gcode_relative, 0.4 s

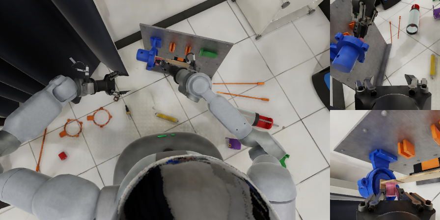R 529 24 324, 62 48 -62, -18 -68 -71, 21. L 444 174 292, 24 -75 -62, -92 3 -39, 71. Camera 123 19 1268, 18 -1 -98, -6 -100 0

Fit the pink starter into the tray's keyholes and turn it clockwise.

T1 G91 G1 X-0.4 Y-1.7 Z-3.8 A26.0 B-6.9 C-1.2 S0.0
T2 G91 G1 X0.0 Y0.0 Z0.0 A0.0 B0.0 C0.0 S71.2
